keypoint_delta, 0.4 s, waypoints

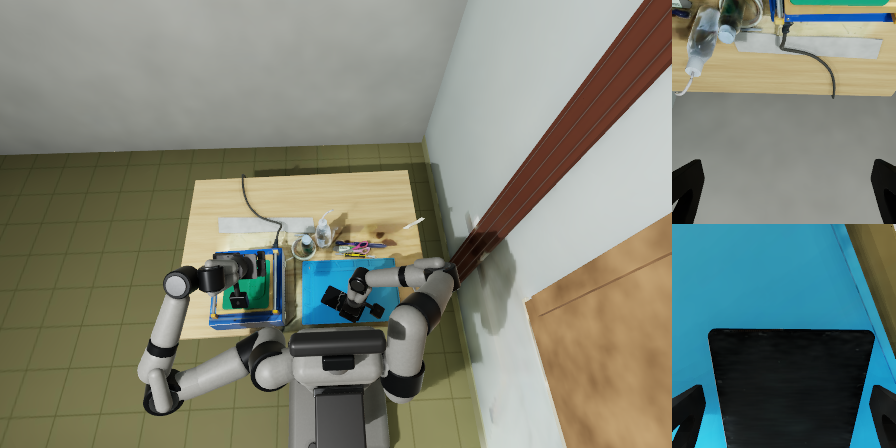R 71 1365 364, 0 100 0, -45 0 -89, 89. L -251 937 384, 3 82 57, -100 5 -3, 89. Camera 1382, 0 88 47, 100 0 0

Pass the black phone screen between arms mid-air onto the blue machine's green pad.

R499504500497500494501499502
